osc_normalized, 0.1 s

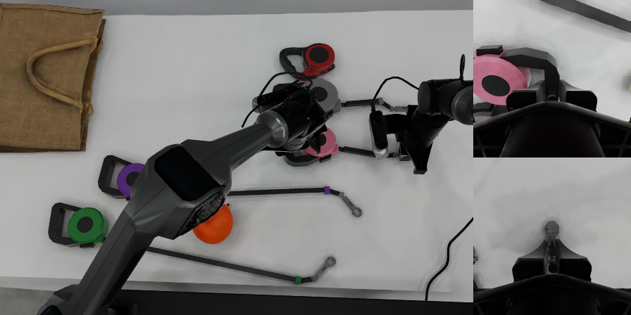R 377 -258 13, -5 0 -100, -100 0 5, 9. L 383 -6 33, 18 12 -98, -35 94 4, 19. Camera 10 15 864, 38 9 -92, 5 -100 -7

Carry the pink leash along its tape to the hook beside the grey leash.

[0.000, 0.000, 0.000, 0.000, 0.000, 0.000, 1.00, 0.002, 0.000, 0.000, 0.000, 0.000, 0.000, 1.00]
